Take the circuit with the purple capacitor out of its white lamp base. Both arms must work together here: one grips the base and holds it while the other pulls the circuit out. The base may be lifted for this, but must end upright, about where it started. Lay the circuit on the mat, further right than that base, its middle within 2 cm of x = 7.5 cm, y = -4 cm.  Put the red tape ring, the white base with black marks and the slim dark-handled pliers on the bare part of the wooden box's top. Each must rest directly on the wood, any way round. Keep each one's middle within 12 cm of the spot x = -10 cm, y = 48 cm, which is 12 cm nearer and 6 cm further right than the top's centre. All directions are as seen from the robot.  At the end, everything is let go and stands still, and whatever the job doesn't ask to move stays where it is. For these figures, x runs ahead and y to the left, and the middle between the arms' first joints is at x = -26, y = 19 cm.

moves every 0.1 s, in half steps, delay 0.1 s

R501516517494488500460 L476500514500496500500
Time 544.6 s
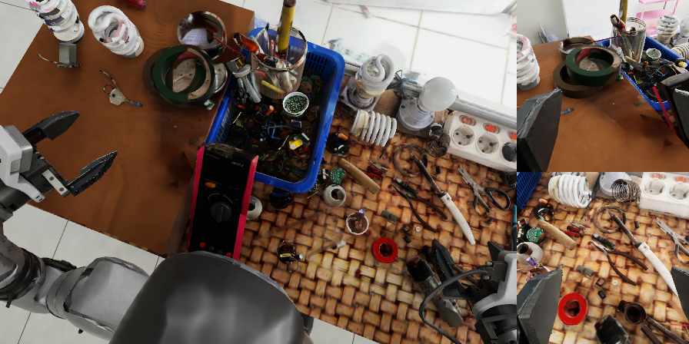C577 R579630251500559580600505496080e558623188 L444610289568525569572497430080e420629233

R501534534490474502460 L452502531501490502500
R503550549485460500461 L427502548502484504500
R504560550482454499479 L415502555502482504500
R501564549482450494491 L412502554500482506500e479466502
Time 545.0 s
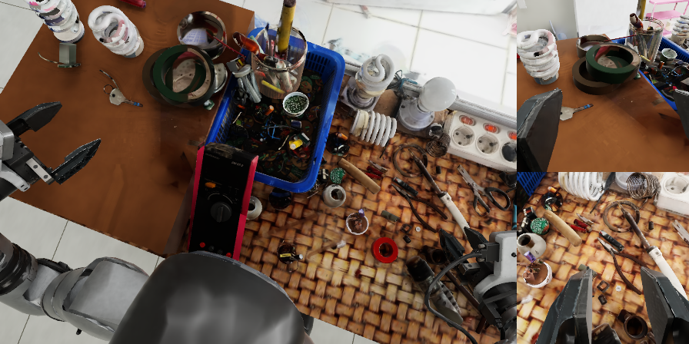C577 R578636257486564575599506513031e561620191 L435610294563526573576497435080e419627233

R501564543482448494500 L416502552500482504500e480464504
R498562538485448491500 L433498543502486504500
R500560532485450489500 L451494533505490502500
R498558527488452486500 L470496517503494503500
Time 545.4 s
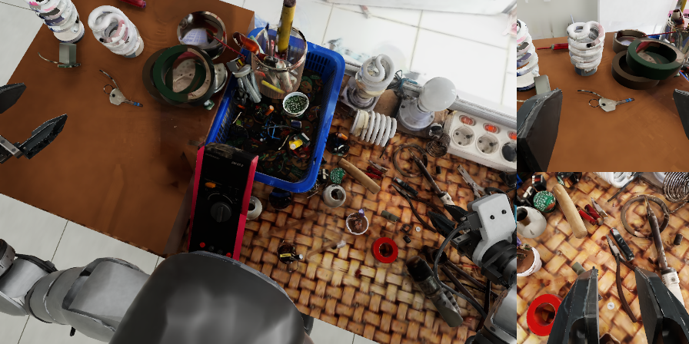C577 R578646266466571562590506543026e566617201 L422611302556528578582497443080e416622235

R497554525488454488500 L486494508
R497548519491458489500 L499492503
R499540518493462488500e501486560 L501492502
R500530511495470489500e502484547 L501492502
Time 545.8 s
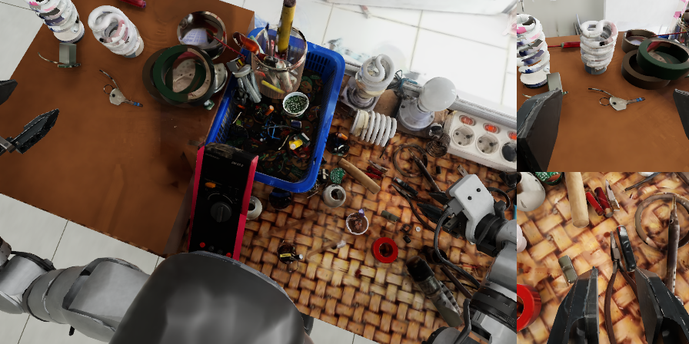C577 R577655271456576547576503565026e567617213 L419612304554528579583496444080e415621235

R499520509497478493500 L501490502
R497506508501488497500 L500492500e496492491
R496498506502492499500 L500494500e496492491
R500492504 L502494499
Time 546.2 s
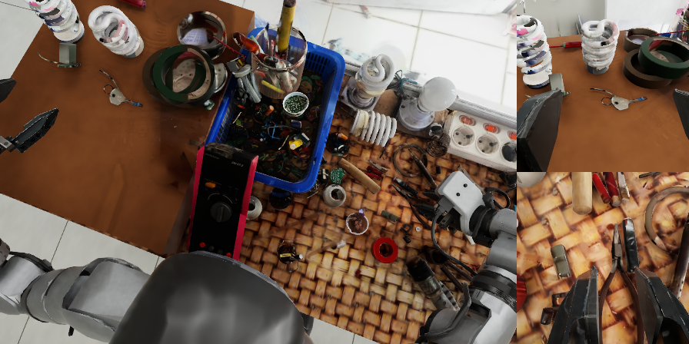C577 R577659271454579540568503573026e567615219 L419612304554529579583498444080e415621235

R499490509 L502494499
R500488511
R500490511
R499494507
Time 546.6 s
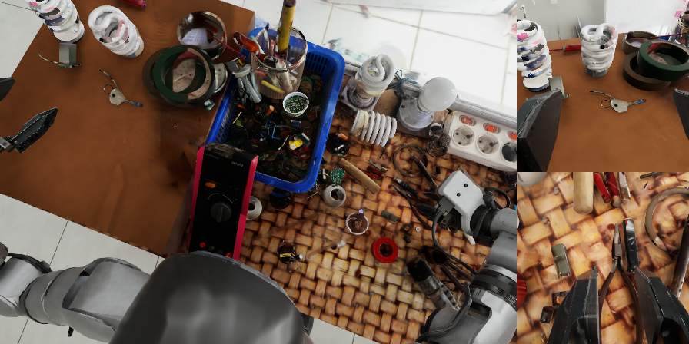C577 R577659272453579540567502574026e567615219 L419611304554527580583499444080e415620235

R500496504
R499496503
hold
hold
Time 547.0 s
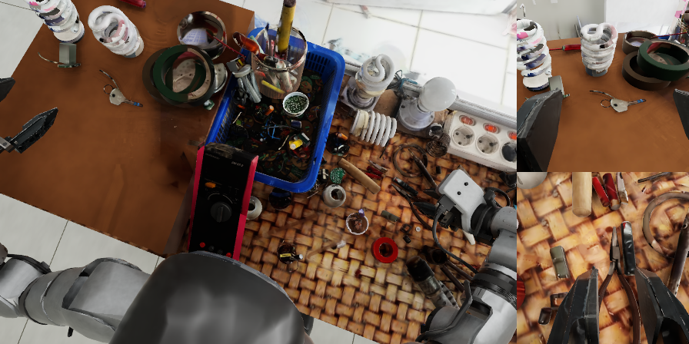C577 R577658272453579540567502574026e567615219 L419611304554528580583499444080e415620234

hold
hold
R502504495500510500494
R504508488500520500494
R506510482503534501500
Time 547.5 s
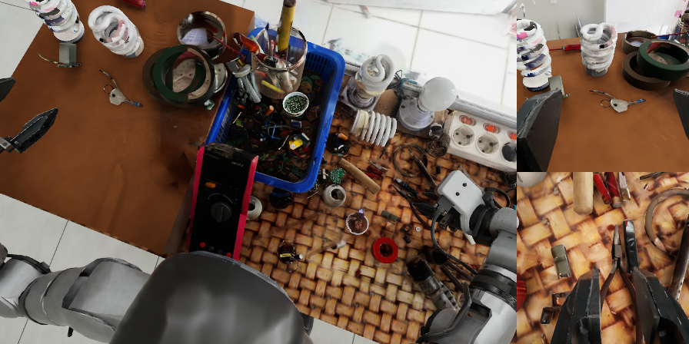C577 R577659271455580540569503573022e567615217 L419611304554528579583499444080e415620234

R506506484505544502500
R507510486507548501500
R508514488507548501500
R506524498506534500500
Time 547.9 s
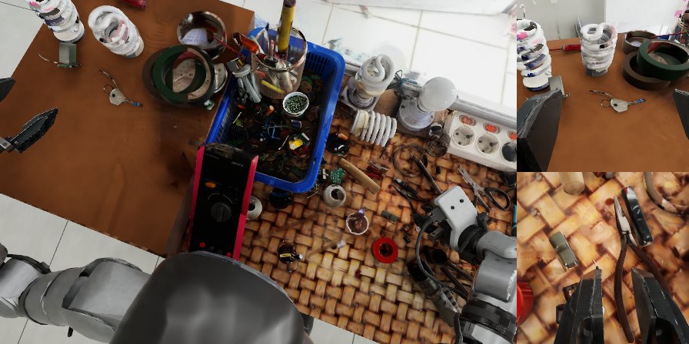C577 R578664266466580549585503553021e566618207 L419611304554528580583499444080e415620234

R502530506504518500500
R502522506504508500479
R505516496500504500479
R498514490497502503492
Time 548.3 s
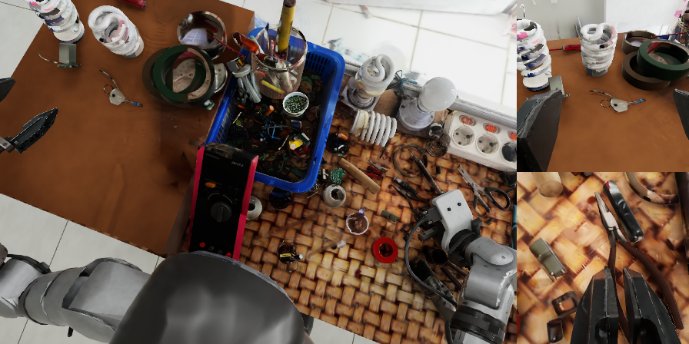C577 R579666267473578556590500544004e565620204 L419611304554528580583499444080e415620234

R502516488494504502500
R502516488494504502500
R502516488494504502500
R499492487496504502500
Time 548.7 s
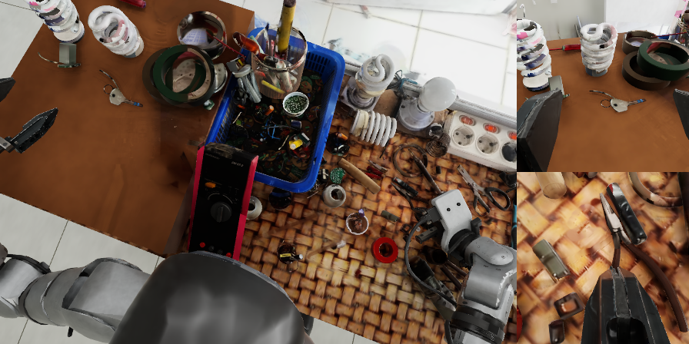C577 R578666267472578556589500545000e565620204 L419611304554528580583499444080e415620234

R496470484496504502500
R491440484
R489410494
R491428504
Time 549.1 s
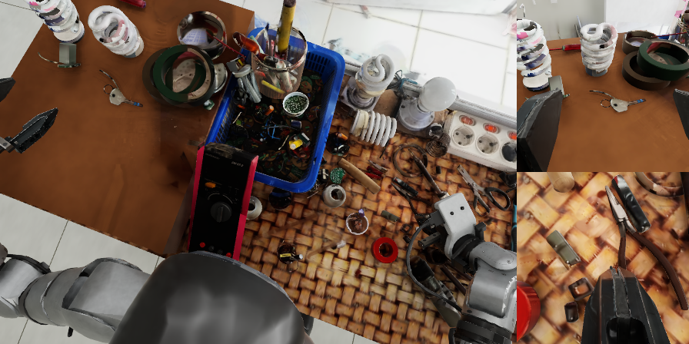C577 R578662264473580553590502543000e566618201 L419611304554528580583499444080e415620234

R493464503
R497486503
R502488504
R502490504
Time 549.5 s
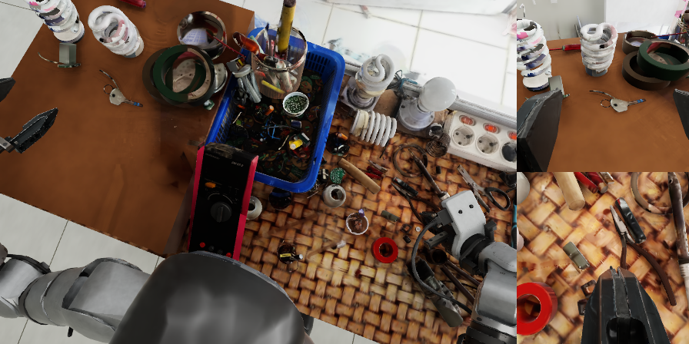C577 R577656264473580554590502543000e567615200 L419611304554528580583499444080e415620234

R503490503
R503492501
R503494501
hold
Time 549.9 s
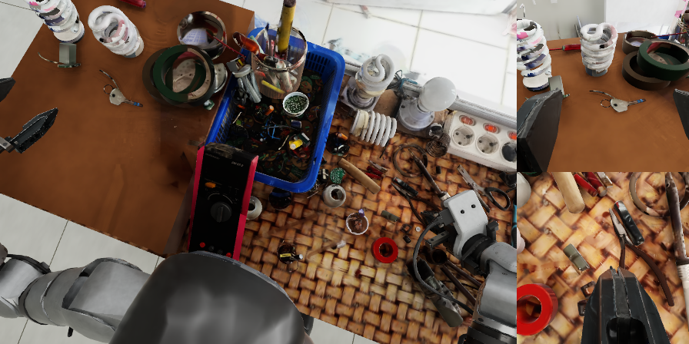C577 R577655264472579555590502543000e567615200 L419611304554528580583499444080e415620234

hold
hold
R502516506499500498524
R506532508499500498524
R508548510497500499516
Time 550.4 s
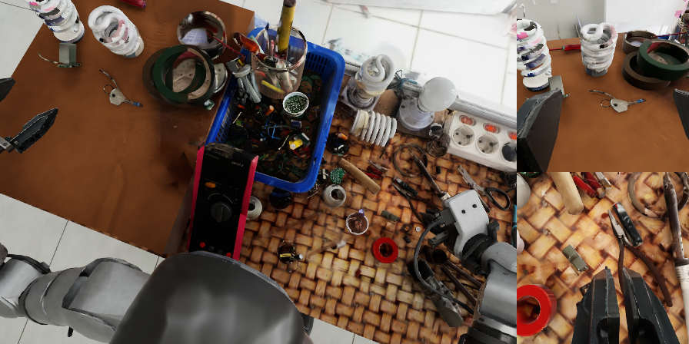C577 R577656265472578555590502543014e567615200 L419611304554528580583499444080e415620234

R509556505
R507552501
R504550498
R502540499
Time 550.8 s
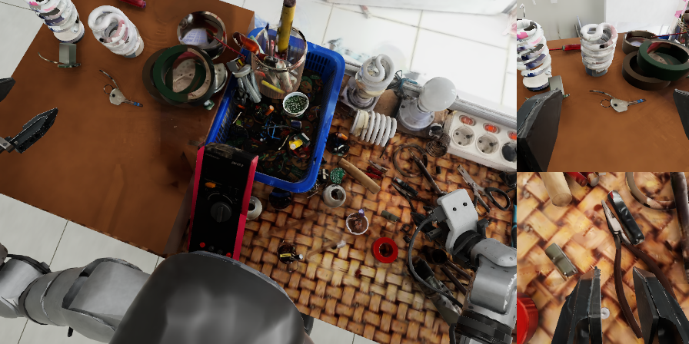C577 R578663266472578555591503542023e566619203 L419611304554528580583499444080e415620234

R500532500
R500520500
R497512499
R496508500
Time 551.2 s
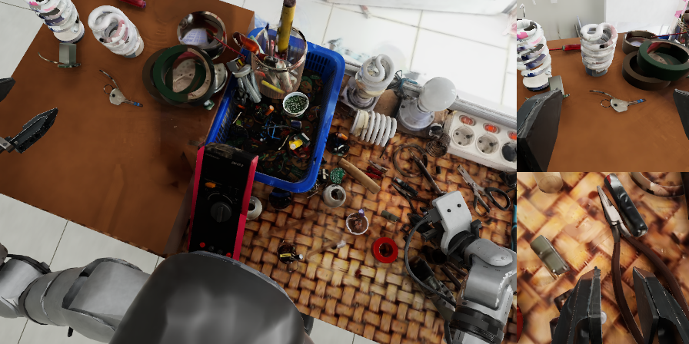C577 R579667266472579555591502542023e565621204 L419611304554528580583499444080e415620234

R496506500
R496506500
R496506500
R496506500
R496504500
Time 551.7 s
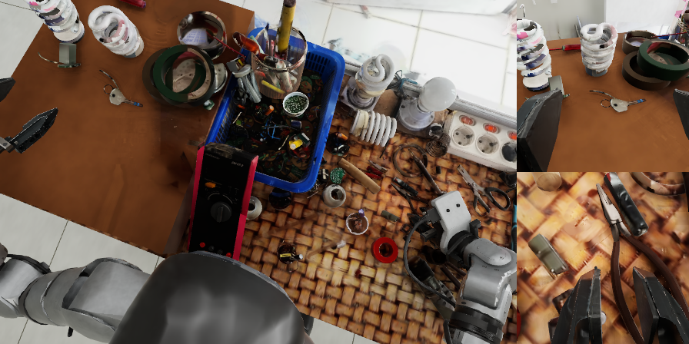C577 R579668266473579555591502542023e565621204 L419611304554528580583499444080e415620234

R497504499
R497504499
hold
hold
R499504498
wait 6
R499504498
R501504497500500500477
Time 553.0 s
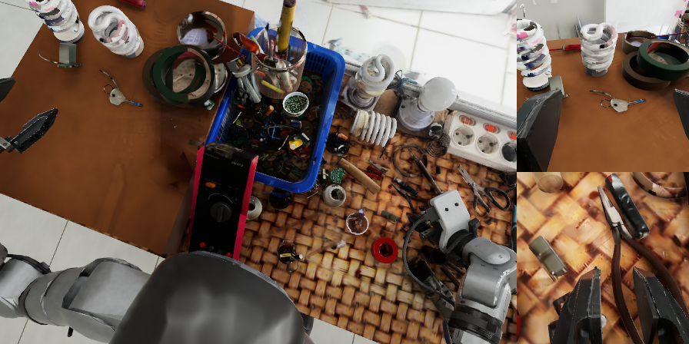C577 R578668267473579555590501543023e565621204 L419611304554528580583499444080e415620234

R499504498500500500477
R496504495498500501487
R496504495498500501487
R496504495499500503487
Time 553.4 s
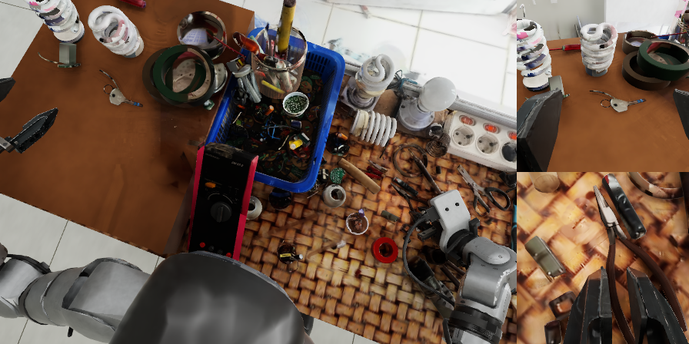C577 R579668267474579555590500543013e565621204 L419611304554528580583499444080e415620234

R498504494
R498504496
R495484493
R492464492
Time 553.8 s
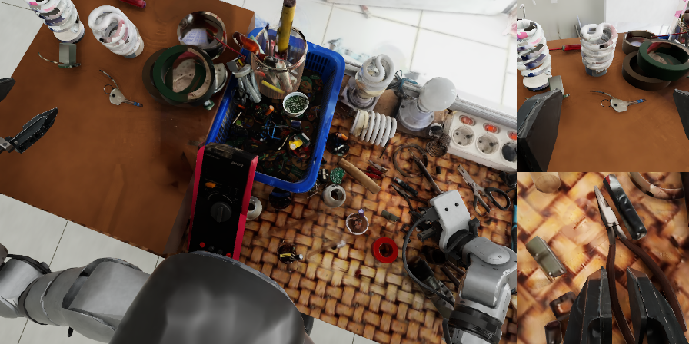C577 R579668267473579555590500543013e565620204 L419611304554528580583499444080e415620234

R489430489
R493398499
R496414510508498499490
R497450514508498499490
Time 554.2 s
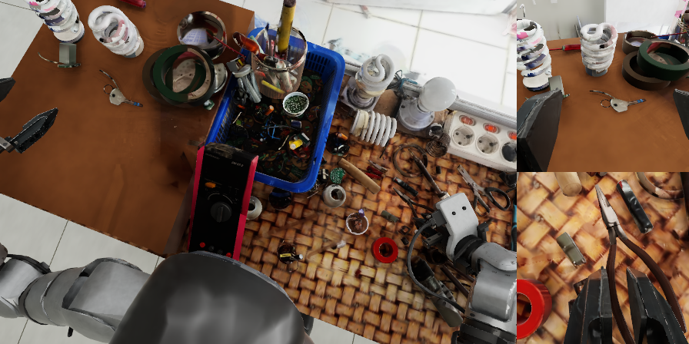C577 R577660263473581552590503543013e566617200 L419611304554528580583499444080e415620234

R503476512508500499490
R505478513507500497490
R507478512507500497490
R505480511507500497490
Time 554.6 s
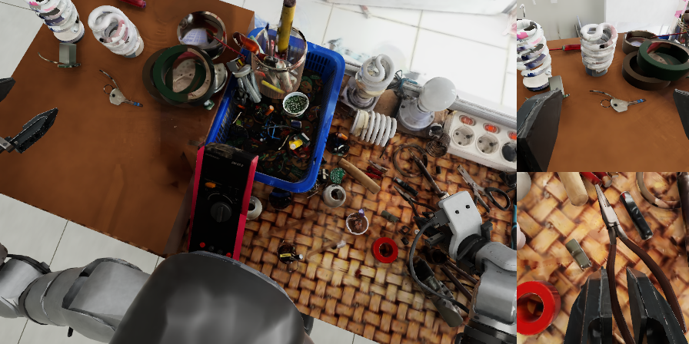C577 R576657264472581552590504543013e567615200 L419611304554528580583499444080e415620234

R504482509507500497490
R503488507
R503496501
hold
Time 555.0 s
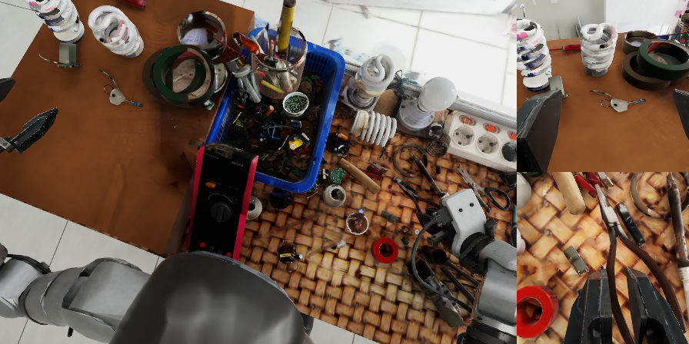C577 R576655265472579554590502543013e567615200 L419611304554528580583499444080e415620234

hold
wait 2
R470474500508494510490
R437448500518490518490
R401418502529484529490
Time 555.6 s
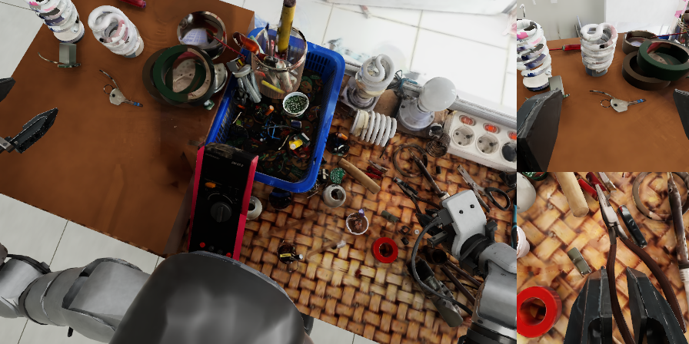C577 R574653264470577556590503544013e567615199 L419611304554528580583499444080e415620234

R383398505536480535490
R374390505537476541490
R373390501534476545490
R368400501525474544490
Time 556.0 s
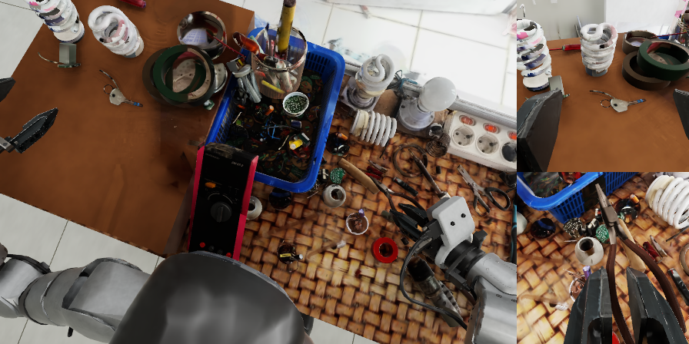C577 R555636265449556565582511556013e565617194 L419611304554528580583499444080e415620234

R364410500519470540490
R359434509509466527490
R356458512500464515490
R356482514492464506490
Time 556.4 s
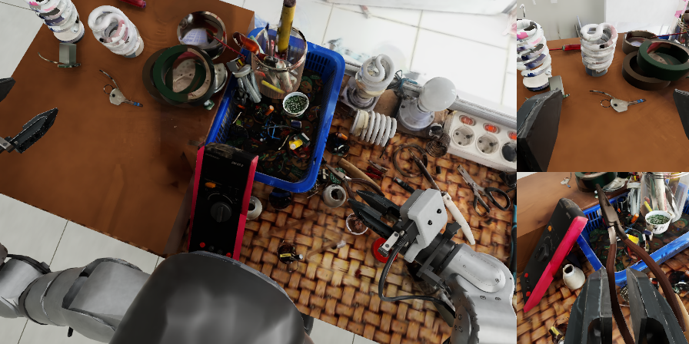C577 R532619268429535561569516571013e564621202 L419611304554528580583499444080e415620234

R362494512488464503490
R360500513485462500490
R359498515486462497490
R354508517484466487490
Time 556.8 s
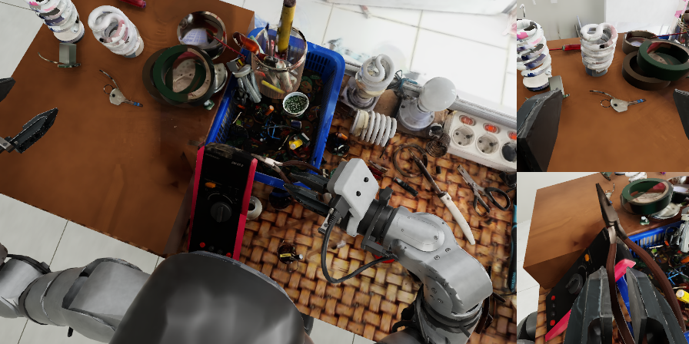C577 R507614273417534545552516584013e561621225 L419611304554528580583499444080e415620234

R352516520485470478490e436448622
R350530519484472466490e421428613
R351540523485478459490
R350558510487486453490
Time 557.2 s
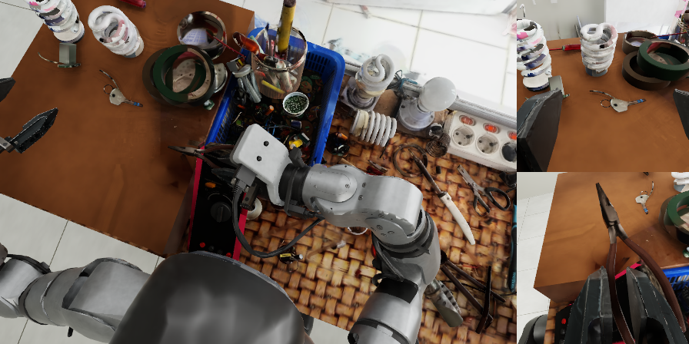C577 R481613277416547528538513592013e548612247 L419611304554528580583499444080e415620234

R361572504493496451490
R375582491495502452490
R382582488498506453490
R407582491499506461490
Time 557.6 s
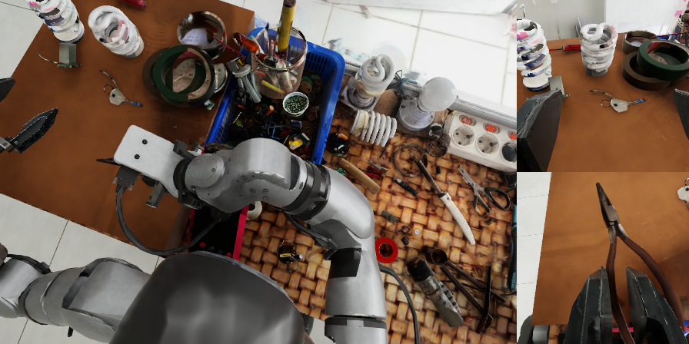C577 R455623276430569521534506594013e525602257 L419611304554528580583499444080e415620234

R429582497500506468490
R466580507502506480490
R486578508504504490490
R499560507505502496490
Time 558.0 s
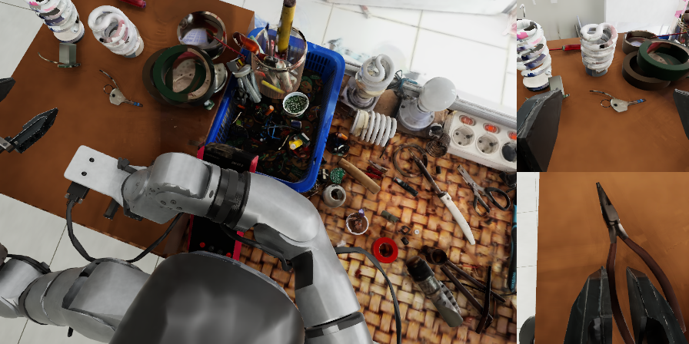C577 R443636274442579520537503593013e509600255 L419611304554528580583499444080e415620234

R498544501505498496490
R494522496505496496517
R493512494503496497517
R495506493504496498513
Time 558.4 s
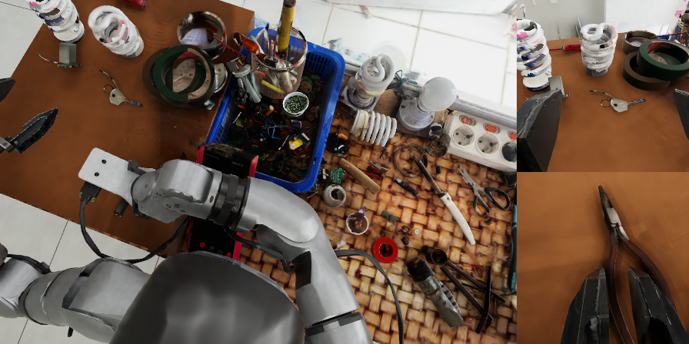C577 R443642275443579522539502592021e509604255 L419611304554528580583499444080e415620234

R498506494
R498506494
R498506496
R498504496
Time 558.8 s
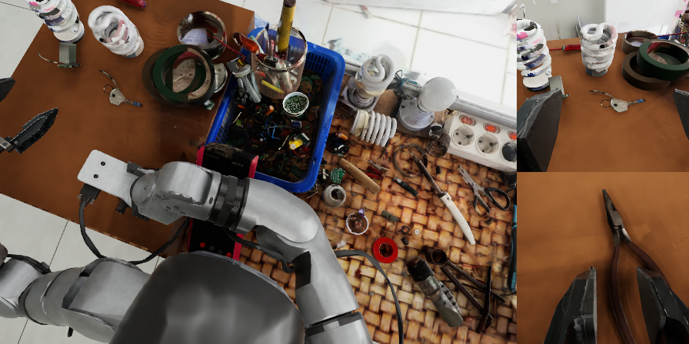C577 R443643275443579522538502592028e509604255 L419611304554528580583499444080e415620234

R498502496
R499502498
hold
hold
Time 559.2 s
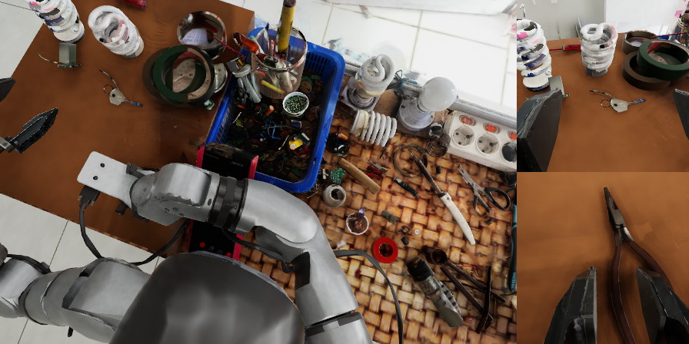C577 R443643275444580522538501593028e509604255 L419611304554528580583499444080e415620234

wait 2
R511466495
R525434492
R549420499500500504500
R568426508499500509500
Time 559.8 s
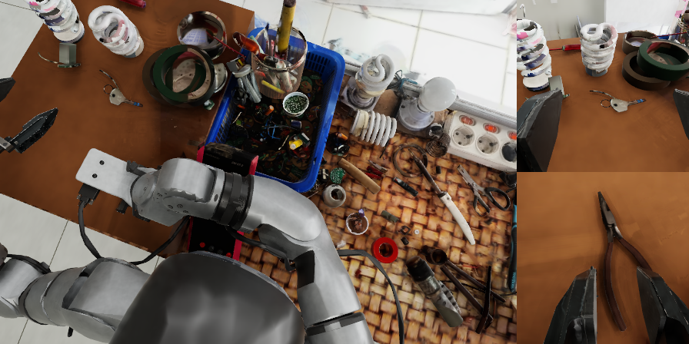C577 R446637275444579524538498592028e512603256 L419611304554528580583499444080e415620234

R595442526504500516500 L541506500499514498486
R608454535506498519500 L580512499497530497486
R621464536508500520500 L626520495493548494492
R624470533510504520500e632500469 L645524494491554493500
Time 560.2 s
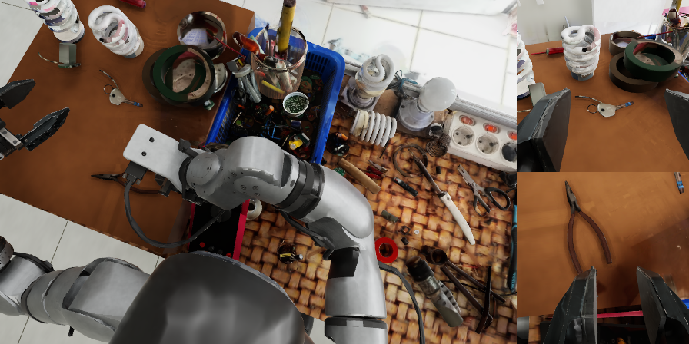C577 R465628281438574527541501591028e529603257 L427612304562528573577498436067e416621236

R629476518508510518500e629502451 L657526493489560494500
R628480510505514517500 L659528492487560495500
R625486498501514519500 L658528489488558496500
R630482505505516517500 L654530484486556497500
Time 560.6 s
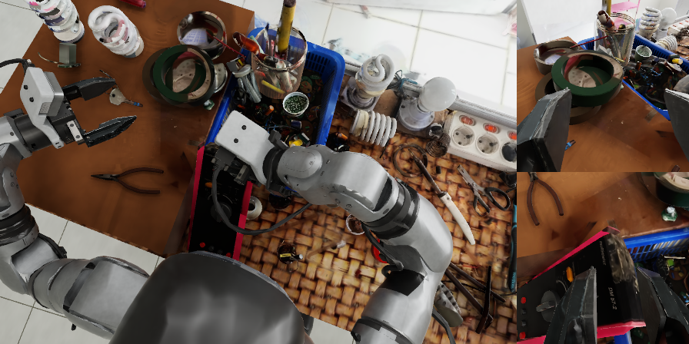C577 R491627285435567534549504587028e552604247 L454615303584528546550492414066e418623244

R628490495507516517500 L652528474487548501500
R629496488509516516500 L650526466489542505500
R630502479511516515500 L650522455490538508500
R630504479512516512500 L648522450491534510500
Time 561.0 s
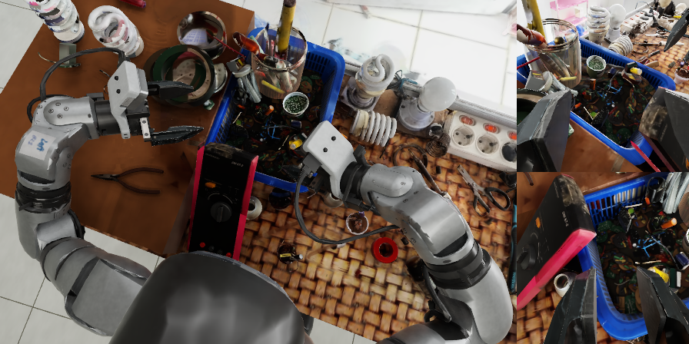C577 R516629283433562542560511580028e567606227 L481618300594529520524489404066e423624256

R630502479514516512500 L646526446490532513500
R635502481514518512500 L646528444491532515500
R642502478516524506500e498502421 L639538438495532524500
R645500474518528501500e493506431 L633550434498532531500
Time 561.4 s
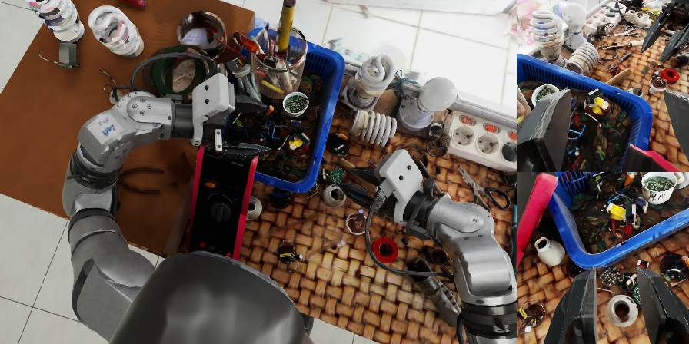C577 R539634276433555550567515572028e570605208 L508620292594534501505487401066e437625269

R647496469520534496500 L624562427504532542500
R650492466520540492500 L618570425512532549500
R649494462519542488500 L611576428518532553500e627450530
R648494460518542486500 L608576431521530552500e627438514
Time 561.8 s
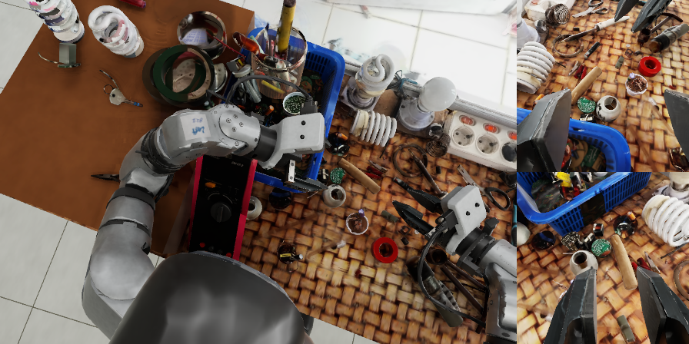C577 R563638269446551567581512557028e569607197 L531628278583553482486489402066e459623278

R627492467516534487500 L598584427522524547500
R604496470511530491500 L591586417521522541500
R564496482506518493500 L575592419522512537500
R535494490503510497500 L564592424523504529500
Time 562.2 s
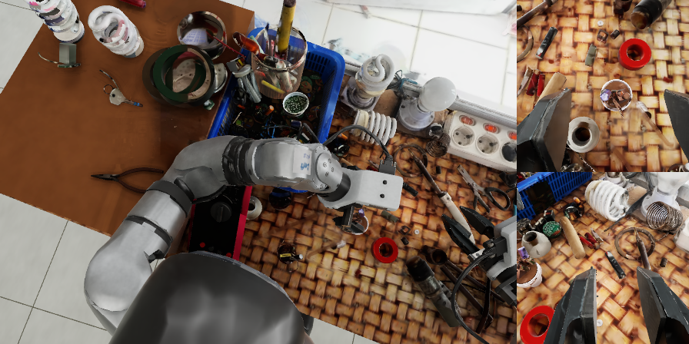C577 R582639263463548579591503541028e567608193 L548643262561575476471492404066e481616276

R514492496 L548572439520502522500
R510490498 L535554459520500516500
R508490499 L521528487514500507500
R508492499 L514506498509502501500
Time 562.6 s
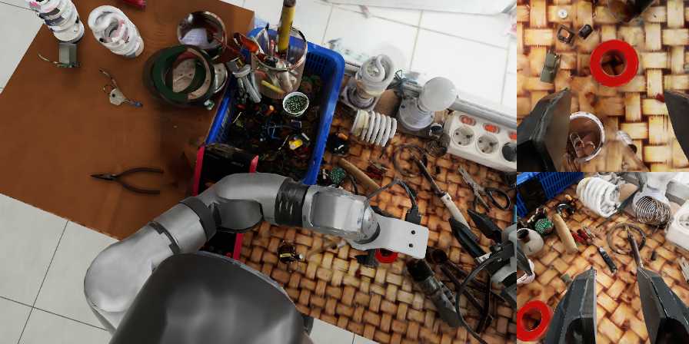C577 R584639262465548580592503539028e567608193 L556656249549585480470495405066e494617265

R506494500 L509494505507502497500
R504494500 L507492501507502497500
R502496499 L506490500507502497500
L506490498506504498500
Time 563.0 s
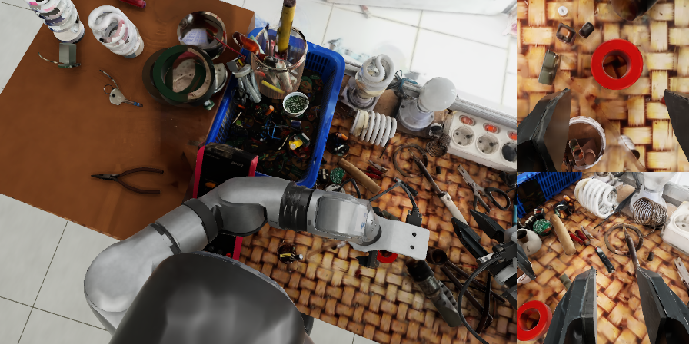C577 R585639262465548581592502538028e567608193 L556657250549585482471496404066e495617264

L506492500
L504494498
hold
hold
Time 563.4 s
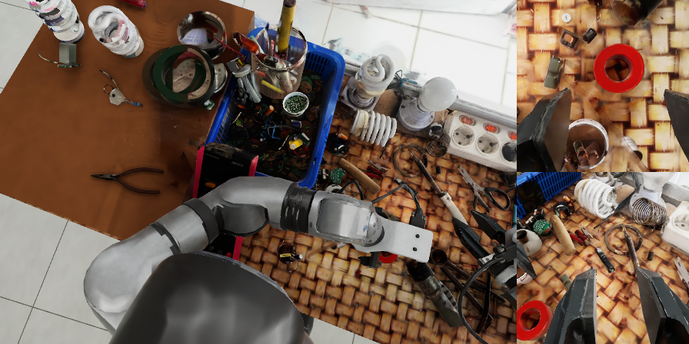C577 R585638262466548581592502538028e567608193 L557656250549585484470499405066e495616264

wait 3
L510522494
L521544487
L527556487
L526556494
